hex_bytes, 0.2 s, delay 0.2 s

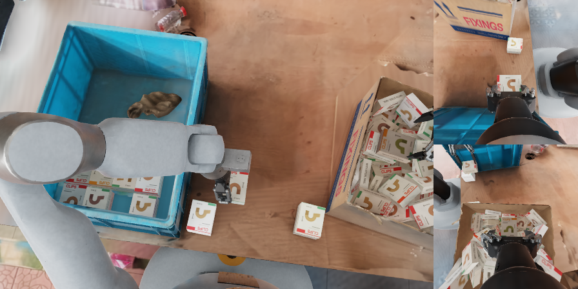R 509 953 361, -32 94 11, 33 0 94, 102. L 43 1027 255, 25 97 -3, -15 1 -99, 80. Camera 1177, 0 94 34, 100 0 0

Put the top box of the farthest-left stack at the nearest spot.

80080080080080080000980B81C9698117F481F9CB
